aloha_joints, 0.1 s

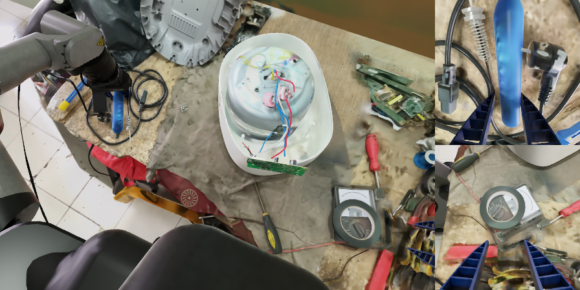R joints 49 -126 -13 -75 8 -72 -36, 309 -416 133, 5 57 -82, 100 -9 0, 54. L joints -76 82 -92 -70 -72 -64 60, 400 457 17, 0 0 -100, -47 88 0, 38. Camera 134 4 769, 30 13 -95, 39 -92 0
[-1.335, 1.428, -1.599, -1.220, -1.249, -1.117, 1.055, 0.37, 0.856, -2.205, -0.229, -1.308, 0.143, -1.262, -0.633, 0.53]

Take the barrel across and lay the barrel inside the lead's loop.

[-1.336, 1.433, -1.600, -1.233, -1.253, -1.110, 1.047, 0.38, 0.856, -2.205, -0.229, -1.308, 0.143, -1.262, -0.633, 0.54]
